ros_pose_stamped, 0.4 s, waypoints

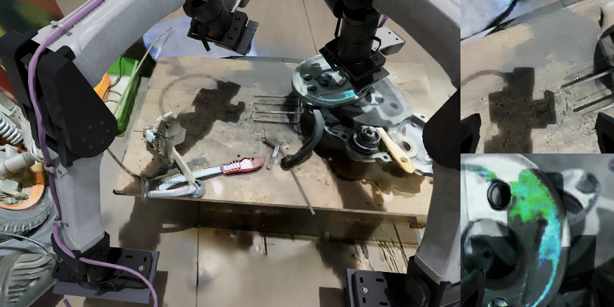R 416 -196 167, 14 -23 -96, -86 -51 0, 80. L 468 74 214, 45 -19 -87, -39 -92 0, 85. Camera -31 10 618, 47 8 -88, 9 -99 -4
right_pose: {position: {x: 0.4157, y: -0.1961, z: 0.1667}, orientation: {x: 0.861, y: -0.490, z: 0.119, w: 0.066}}
right_gripper: {position: 0.0795}
left_pose: {position: {x: 0.4679, y: 0.0740, z: 0.2137}, orientation: {x: 0.948, y: -0.191, z: 0.250, w: 0.051}}
left_gripper: {position: 0.0852}

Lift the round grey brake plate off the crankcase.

right_pose: {position: {x: 0.4127, y: -0.2026, z: 0.1060}, orientation: {x: 0.861, y: -0.489, z: 0.116, w: 0.072}}
right_gripper: {position: 0.0803}
left_pose: {position: {x: 0.4678, y: 0.0741, z: 0.2136}, orientation: {x: 0.948, y: -0.190, z: 0.249, w: 0.052}}
left_gripper: {position: 0.0851}
